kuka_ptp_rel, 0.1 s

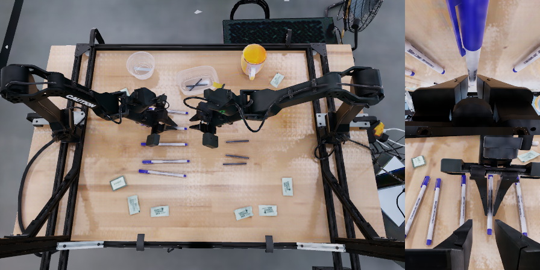R joints 0 100 60 3 0 1, 6 21 124, 1 79 -62, 100 -2 0, 20. L joints 11 94 27 25 13 11, 26 93 31, -9 -76 -65, 99 -11 0, 8. Camera -309 -17 972, 31 1 -95, 1 -100 -1

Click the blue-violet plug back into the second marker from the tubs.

R: GRIP(20.7)
L: PTP_REL {A1 -0.01, A2 1.29, A3 -0.23, A4 1.53, A5 0.00, A6 -0.01}
L: GRIP(0.0)
